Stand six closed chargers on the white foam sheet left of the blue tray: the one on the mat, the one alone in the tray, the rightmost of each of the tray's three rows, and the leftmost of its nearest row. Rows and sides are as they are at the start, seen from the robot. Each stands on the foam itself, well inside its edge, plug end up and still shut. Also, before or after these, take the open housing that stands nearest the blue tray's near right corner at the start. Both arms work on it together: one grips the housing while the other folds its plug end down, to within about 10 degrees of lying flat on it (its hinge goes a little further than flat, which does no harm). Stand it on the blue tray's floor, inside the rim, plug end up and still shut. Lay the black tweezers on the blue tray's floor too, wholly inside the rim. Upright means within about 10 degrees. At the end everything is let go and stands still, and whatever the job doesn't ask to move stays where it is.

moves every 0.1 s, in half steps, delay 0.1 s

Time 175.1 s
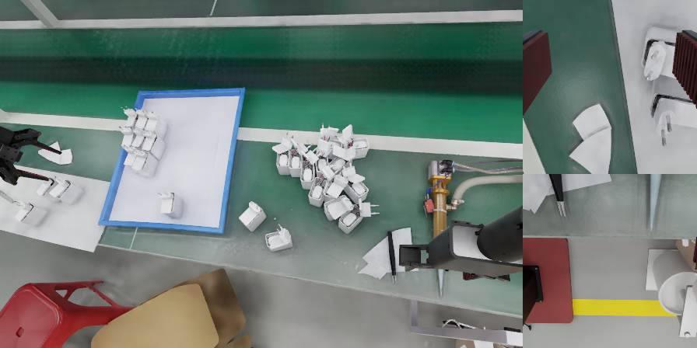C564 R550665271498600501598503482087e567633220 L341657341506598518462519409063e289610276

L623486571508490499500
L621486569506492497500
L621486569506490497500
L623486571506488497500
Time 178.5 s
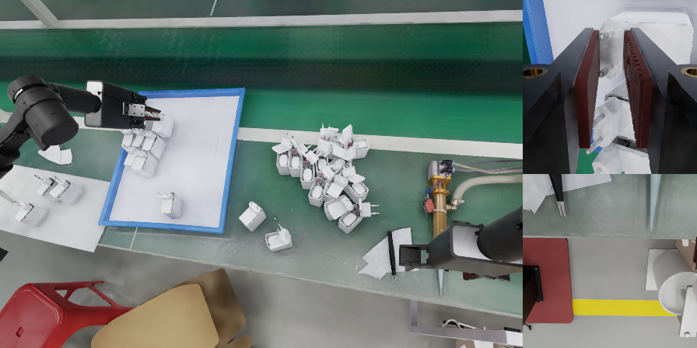C564 R550665271498600501598503482087e567633220 L396671378510587548482549415013e330612282

L513500483531502494490
L505500485530502497490
L506476489520502498490
L512454490512502498490
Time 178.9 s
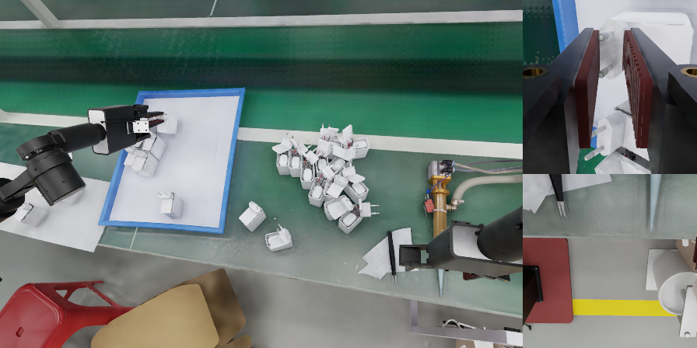C564 R550665271498600501598503482087e567633220 L399669375513574566483568428013e321622277

L515448495
L514452497
L508472499
L504490499
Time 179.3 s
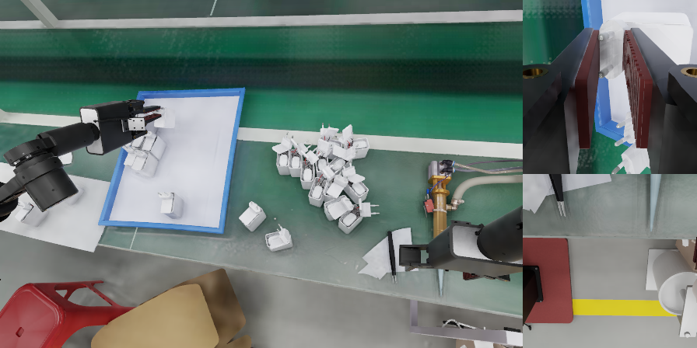C564 R550665271498600501598503482087e567633220 L402660375514571569485570430013e321621277

hold
hold
L500474500500502500490
L498446500500504502490
L491420498500506500490
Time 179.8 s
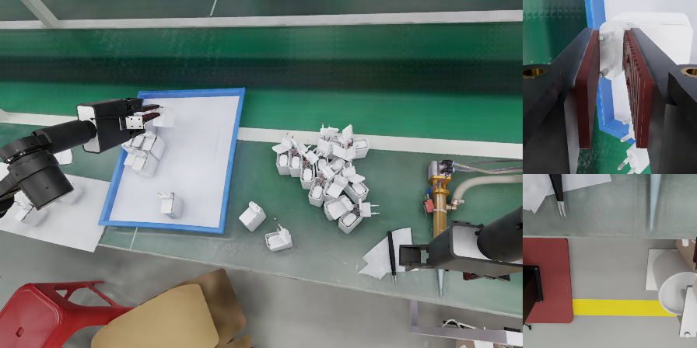C564 R550665271498600501598503482087e567633220 L402657374515572568483569430013e320620278

L482410493500506498490
L446436482500506498490
L413470469500508500490
L387494458498508500490
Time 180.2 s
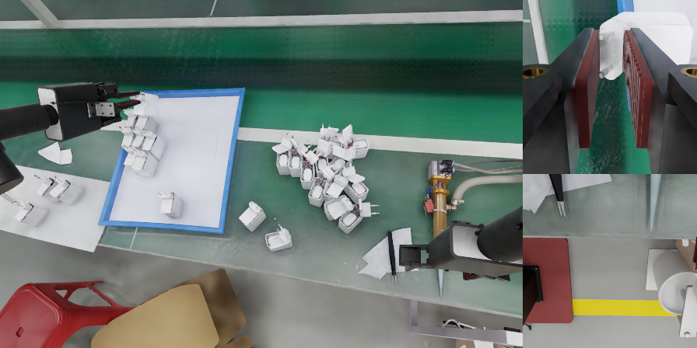C564 R550665271498600501598503482087e567633220 L395642371519572567480570431013e314616280

L374502456498508500490
L369502453500508500490
L369502453500508502490
L369502453498508502490e365484427
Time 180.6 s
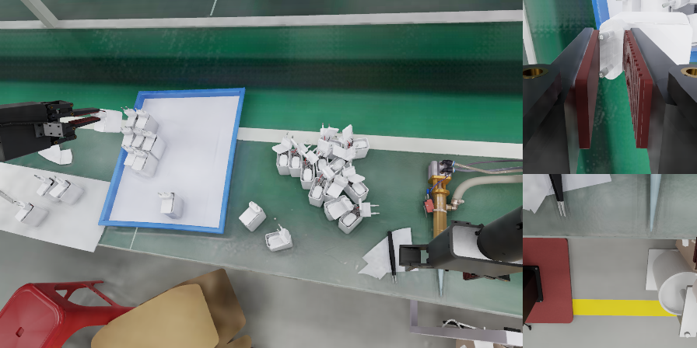C564 R550665271498600501598503482087e567633220 L367642360523573565474569432013e285618268

L371502452498506500490e371476416
L367502453498506500490
L369504451498508500490
L369504449498508500490
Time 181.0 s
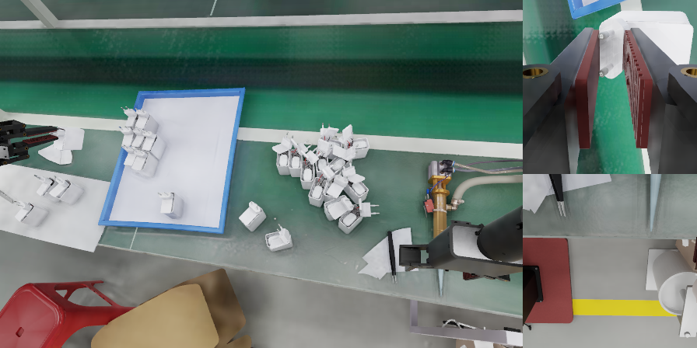C564 R550665271498600501598503482087e567633220 L344642352527573563470568434013e264615253

L369510449496506501490
L369508449498506500490
L371504449498506500490
L375508450496504499490
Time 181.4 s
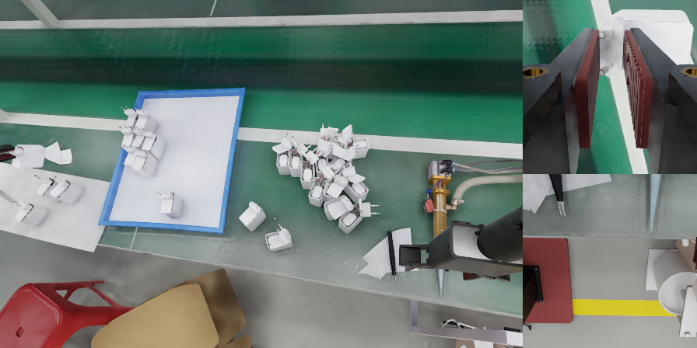C564 R550665271498600501598503482087e567633220 L315642340532574560463567436013e249613227

L384510454498504498490
L415542467
L447576479497500496490
L477598488
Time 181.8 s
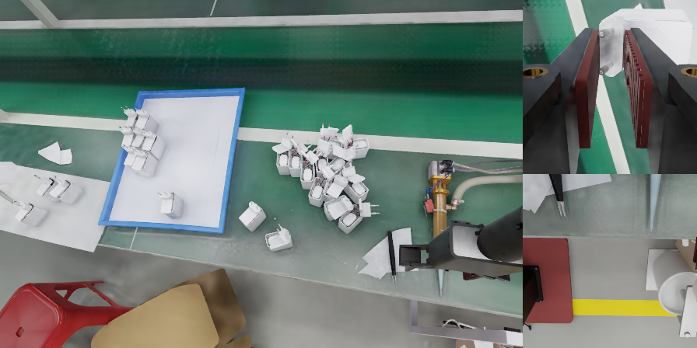C564 R550665271498600501598503482087e567633220 L298650333534574558460567438013e247617211

L491604496
L499598496
L499584496
L502558498496498501490
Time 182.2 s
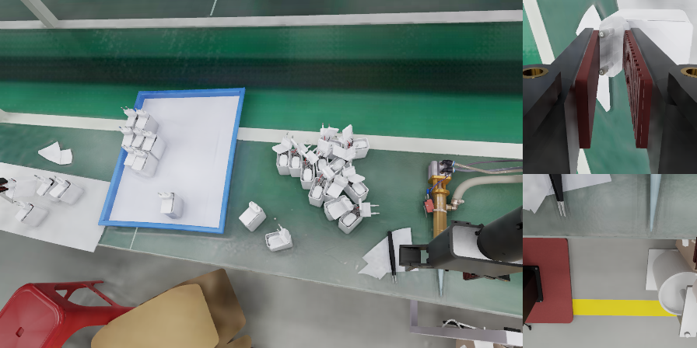C564 R550665271498600501598503482087e567633220 L297669333535574558461567437013e252624205

L502536502494498503490
L506516513485500509490
L512506520476502515490
L500500500500500500490
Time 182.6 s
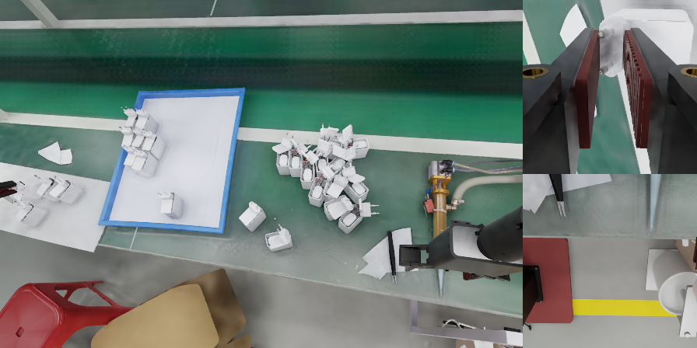C564 R550665271498600501598503482087e567633220 L297673335531579553460561431013e253625206

L500500500500500500490
L490524477486490499490
L497506492492500503490
L497502494
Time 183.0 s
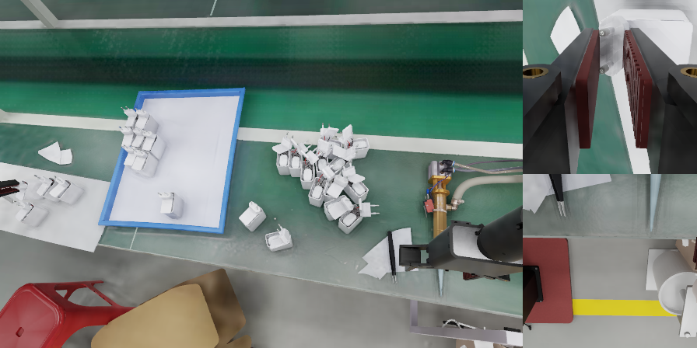C564 R550665271498600501598503482087e567633220 L298672334531579553461562432013e252623211

L499504496
L499504496
L499504496
L505504505491500506490
L510506512482498513490
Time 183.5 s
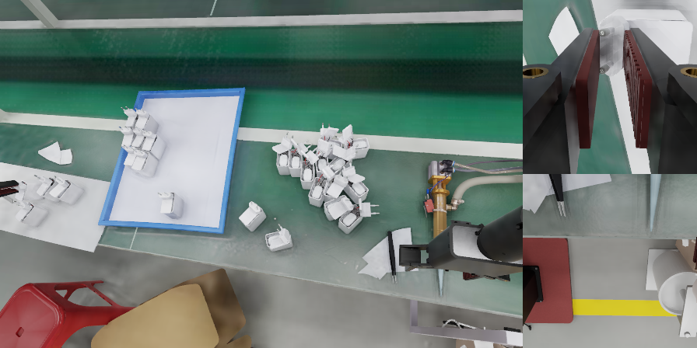C564 R550665271498600501598503482087e567633220 L298672334531580552460560431013e251622213

L511504516479500516490
L511506518476502515490
L510506519476500515490
L509506517476500515490
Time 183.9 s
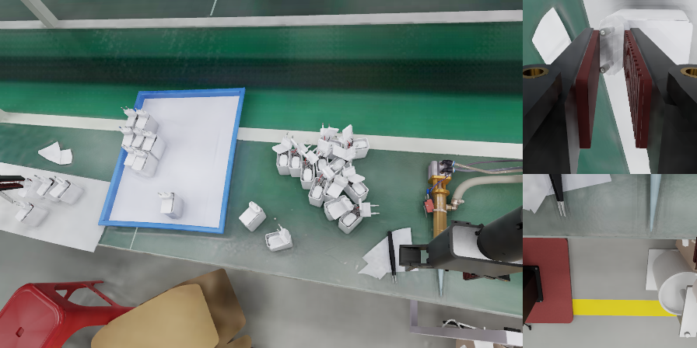C564 R550665271498600501598503482087e567633220 L300673338521590537455543422013e252615233

L509506515478502512490
L508506513480500512490
L505504507489500506490
hold
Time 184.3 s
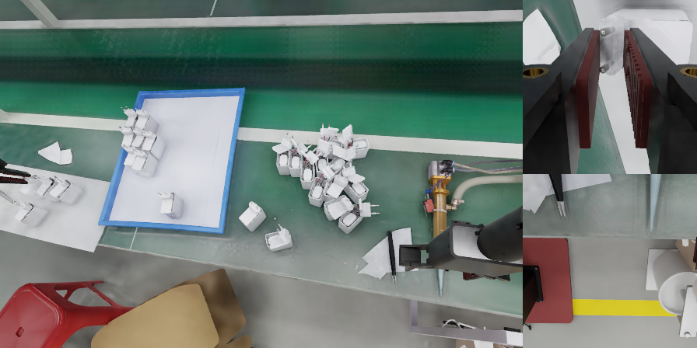C564 R550665271498600501598503482087e567633220 L302674341515595526452530417013e256610247

L499502496
L499504496
L499504496
L499502496
L499504496
L499504496
L499504496498500500526
L499504496498500500526
L497504496498500502522
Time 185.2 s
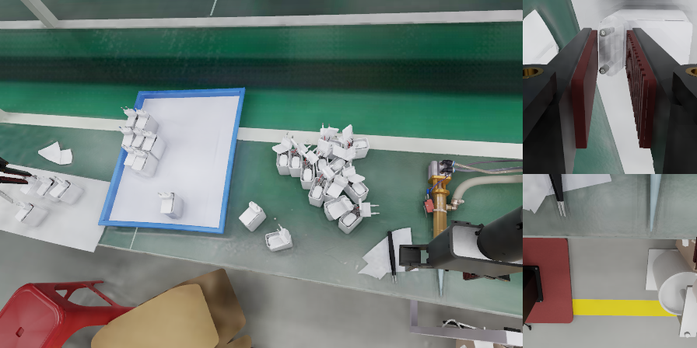C564 R550665271498600501598503482087e567633220 L302675341514596525452528417023e257610248

L500500500500500500506
hold
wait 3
L500470500
L500440500
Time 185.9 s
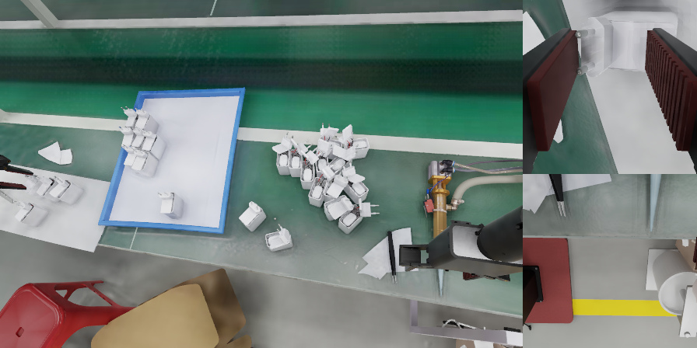C564 R550665271498600501598503482087e567633220 L301675339514596523452527416036e257609249

L524428500500494500500
L548426495500490498500
L585450486497484496530
L612472481495478497530
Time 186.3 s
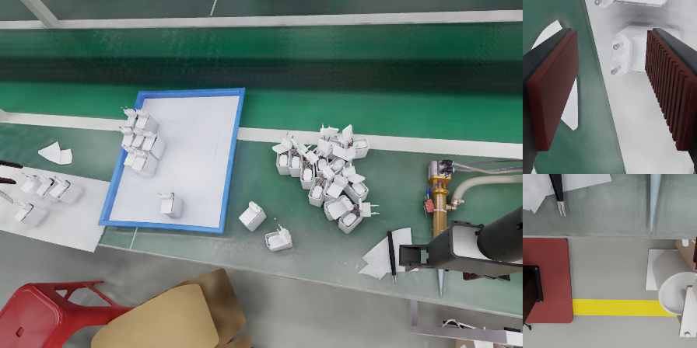C564 R550665271498600501598503482087e567633220 L310661338513596523462526411044e260606256

L628486478495478495522
L631490480497478494506
L632496478495478495500
L632498478495478495500
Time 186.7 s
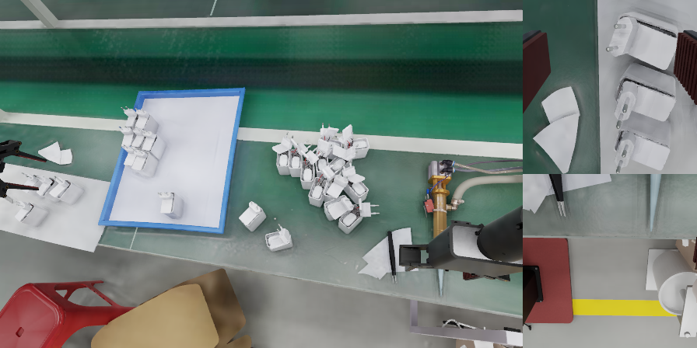C564 R550665271498600501598503482087e567633220 L333659334512597522479524405064e271609265

L634496477495478495500
L632496476495478495500
L632498476495478495500e613524540
L634498475495478495500e618520533
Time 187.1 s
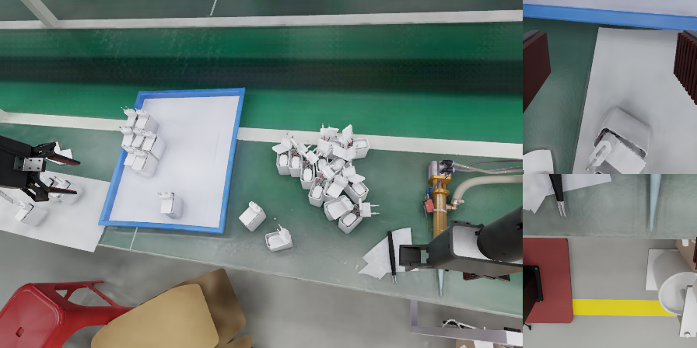C564 R550665271498600501598503482087e567633220 L362659328512597520501520402064e294613276

L634498475495476495500
L632498476495476495500
L634498475495476495500
L632498476495476495500
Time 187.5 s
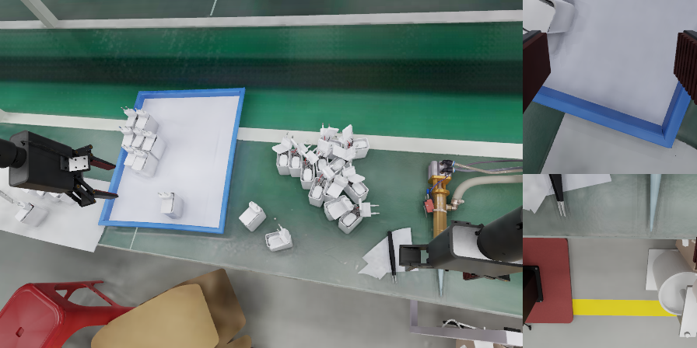C564 R550665271498600501598503482087e567633220 L386659324512597519520516403064e315615281

L631498474495478495500
L631498474495478493500
L631496474495476493500
L631498474495476495500
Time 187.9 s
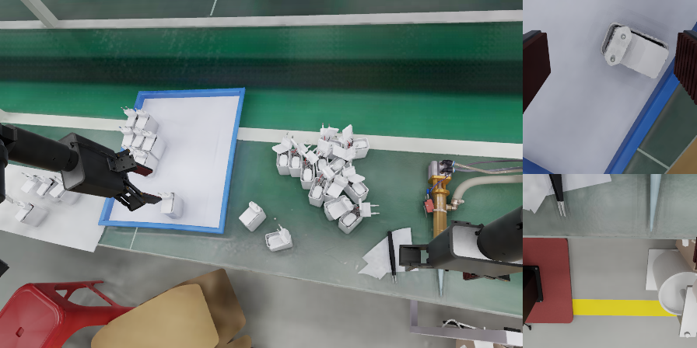C564 R550665271498600501598503482087e567633220 L415659319513598517542510410064e340611280

L631498474495476495500
L631496472495474495500
L629496472495476495500
L631496472495476495500
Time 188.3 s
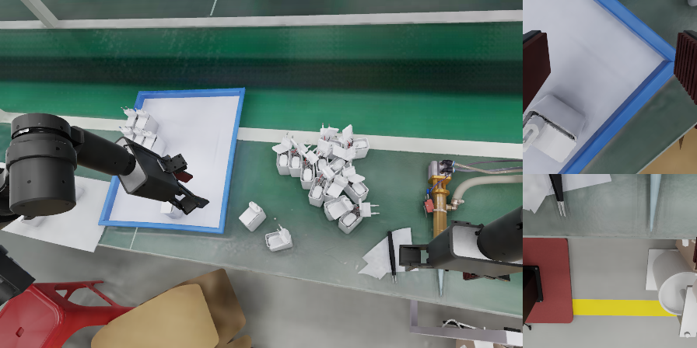C564 R550665271498600501598503482087e567633220 L439659315514598516557505418064e359605276

L620504476495476495500
L612512477495478495500
L566532484498488498500
L529544491
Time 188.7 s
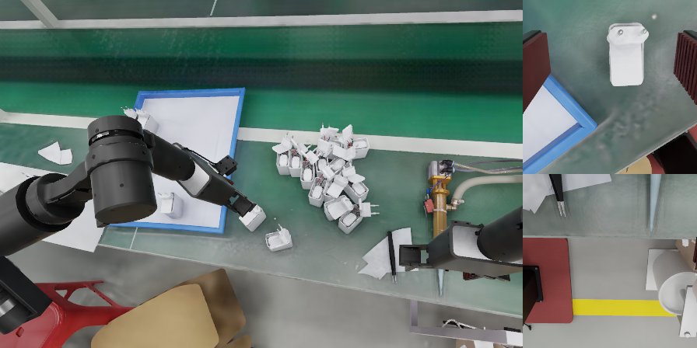C564 R550665271498600501598503482087e567633220 L462661310515598515570500429064e377596268

L506532497e498502498
L500512498e495496505
hold
hold
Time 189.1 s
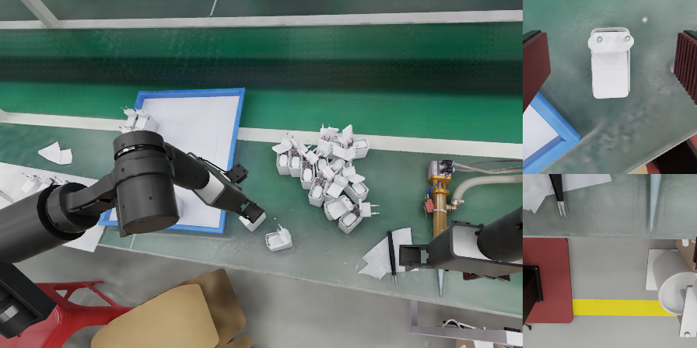C564 R550665271498600501598503482087e567633220 L463666310514598514571500429064e378597267

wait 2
L492528491500496500495
L485558482500492500495
L487582486500496500495
L493592493500500500493
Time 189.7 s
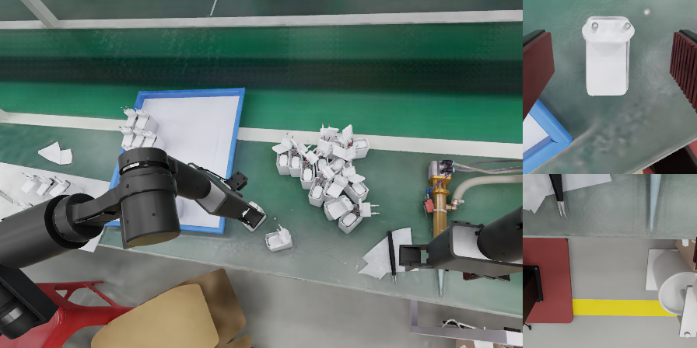C564 R550665271498600501598503482087e567633220 L462673308514598515573500432060e376601266

L495570497498500500493e489520498
L497548496498500500493e494504501
L497522505500500502493
L498508500500500502493
